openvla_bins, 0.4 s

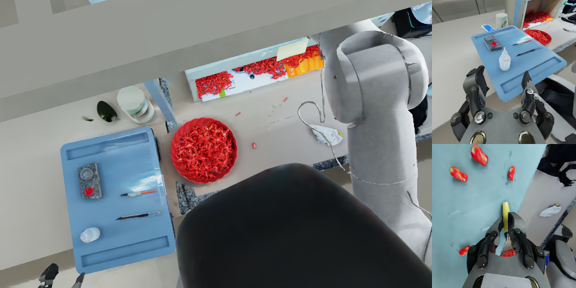R 295 -355 825, 33 -8 94, 60 79 -14, 9. L -421 361 771, 26 -87 42, 96 27 -5, 74. Camera 1040, 0 -18 -98

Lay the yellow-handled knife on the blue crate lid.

128 127 124 128 128 128 0 128 128 128 128 128 128 158
